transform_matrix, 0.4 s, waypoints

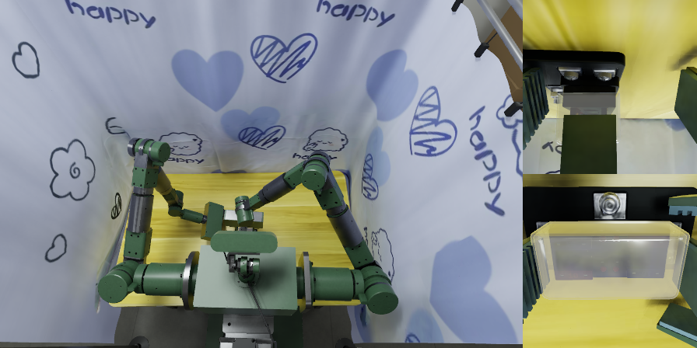R 269 41 39, -1 1 -100, 4 100 1, 66. L 280 86 22, 0 -80 -60, 100 0 0, 66. Camera -158 -47 1252, 50 2 -86, 3 -100 -1
right matrix: -0.999 0.041 -0.012 0.269 0.041 0.999 0.010 0.041 0.013 0.010 -1.000 0.039; gripper: 0.066
left matrix: -0.002 1.000 -0.004 0.280 0.601 -0.002 -0.799 0.086 -0.799 -0.004 -0.601 0.022; gripper: 0.066

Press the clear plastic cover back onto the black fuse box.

right matrix: -0.999 0.041 -0.004 0.269 0.041 0.999 0.004 0.041 0.004 0.004 -1.000 0.035; gripper: 0.054
left matrix: 0.000 1.000 -0.004 0.280 0.601 -0.003 -0.799 0.086 -0.799 -0.003 -0.601 0.022
